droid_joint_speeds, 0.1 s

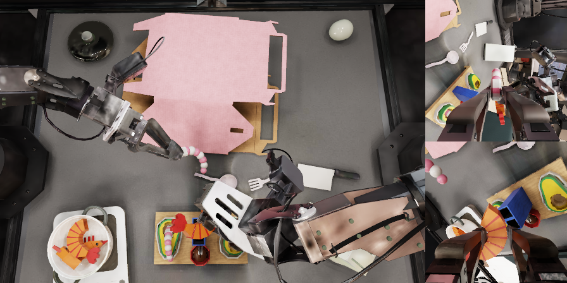R joints 20 7 9 -19 49 154, -112 3 174, 6 50 -86, -55 -70 -45, 24. L joints 16 -15 46 -84 36 16, -5 60 207, -35 -82 -45, -18 -41 90, 14. Camera -107 -8 698, 24 1 -97, -1 -100 -1

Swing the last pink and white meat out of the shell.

[-0.01, 0.25, -0.33, -0.16, 0.03, -0.63, 1.00, 0.04, -0.05, 0.04, -0.11, -0.12, 0.74, 1.00]
